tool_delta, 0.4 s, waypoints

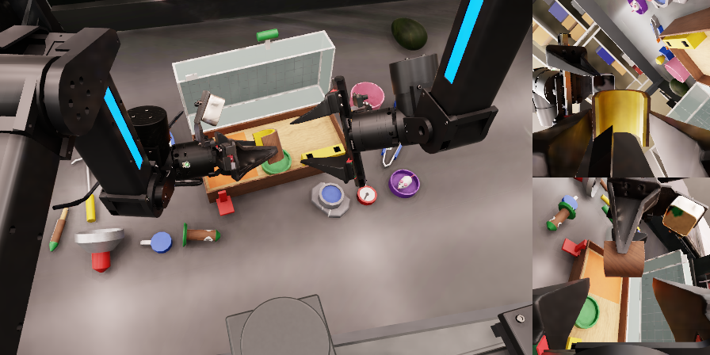R 56 515 346, -89 45 13, -27 -72 64, 63. L -6 538 348, 94 16 30, -33 70 63, 50. Camera 713, 0 88 48, 100 0 0

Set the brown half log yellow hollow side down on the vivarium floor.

R497500546500494500501 L500500500500500500457
